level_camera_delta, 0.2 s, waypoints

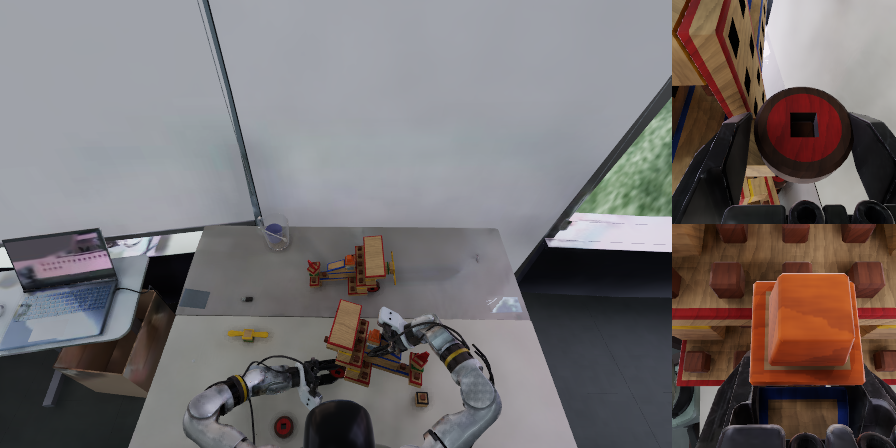R 82 909 352, -79 61 -7, 19 36 91, 31. L -9 962 313, 94 28 22, -20 93 -30, 51. Camera 1086, -1 76 65, 100 2 0

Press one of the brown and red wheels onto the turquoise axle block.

R501501502501501499469 L501500497500500499459
